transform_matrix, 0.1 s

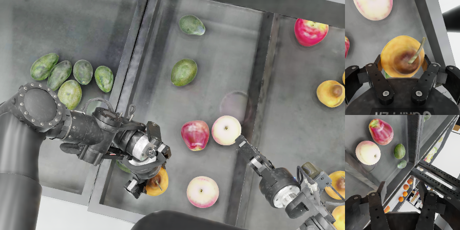R 379 -72 233, 62 60 -51, 4 62 79, 61. L 255 121 119, -10 -14 -99, -94 33 5, 72. Camera 93 17 1297, 27 9 -96, 30 -95 0
right matrix: -0.786 0.044 0.617 0.379 0.506 0.617 0.602 -0.072 -0.354 0.785 -0.507 0.233; gripper: 0.061
left matrix: -0.319 -0.942 -0.101 0.255 -0.933 0.331 -0.139 0.121 0.164 0.050 -0.985 0.119; gripper: 0.072

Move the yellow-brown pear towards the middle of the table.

right matrix: -0.816 -0.064 0.574 0.357 0.373 0.700 0.609 -0.064 -0.441 0.711 -0.548 0.223; gripper: 0.060
left matrix: -0.184 -0.980 -0.082 0.253 -0.968 0.195 -0.159 0.097 0.172 0.050 -0.984 0.093; gripper: 0.062
